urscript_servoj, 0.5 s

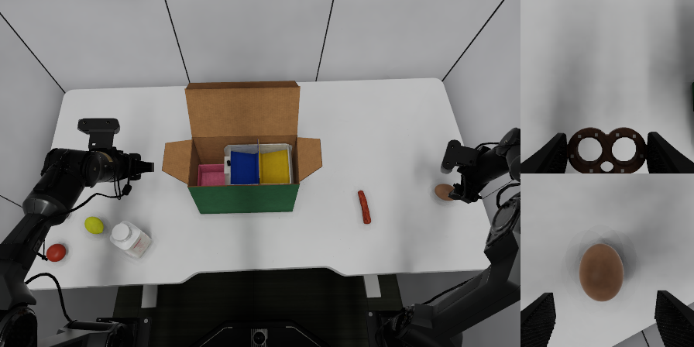R joints -32 113 -77 3 54 -95, 339 -501 87, 10 0 -99, 87 -48 9, 68. L joints -5 82 -57 5 42 -6, 346 290 187, 44 1 -90, -1 -100 -1, 52. Camera 1 -1 880, 42 -1 -91, -1 -100 0
servoj([-0.5617, 1.9783, -1.3421, 0.0514, 0.9360, -1.6502]) # right
rq_move(82) # right
servoj([-0.0942, 1.4233, -0.9894, 0.0819, 0.7299, -0.1090]) # left
rq_move(123) # left

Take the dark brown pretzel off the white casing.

rq_move(79) # right
servoj([-0.0117, 1.5831, -0.8740, 0.0273, 0.4391, -0.0029]) # left
rq_move(148) # left
